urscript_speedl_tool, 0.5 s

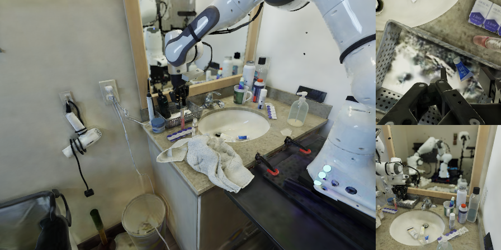R -39 407 864, 8 100 -6, -56 -1 -83, 46. Camera 512, -1 52 85, 100 1 0

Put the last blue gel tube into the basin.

speedl(in_tool([-0.020, 0.028, 0.004, 0.00, 0.00, 0.01]), a=5)
rq_move(122)
